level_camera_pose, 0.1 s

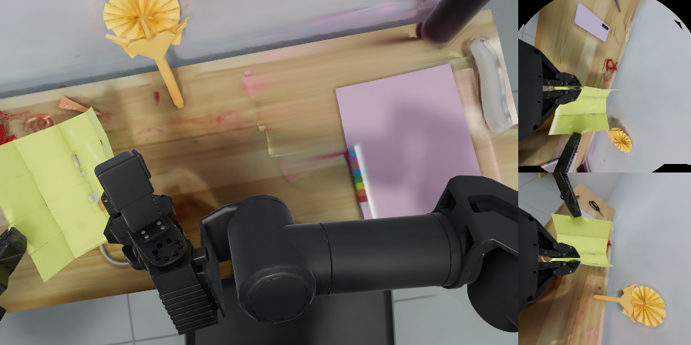R -231 674 31, -54 73 41, 81 33 48, 9. L -390 674 -41, 2 74 67, 89 -32 32, 9. Camera 852, -6 100 8, 100 6 0
R442668258446573541581533548009 L403669240502574567589468532009

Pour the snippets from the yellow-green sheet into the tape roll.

R442668258446573541581533548000 L403668239503574567589468532000
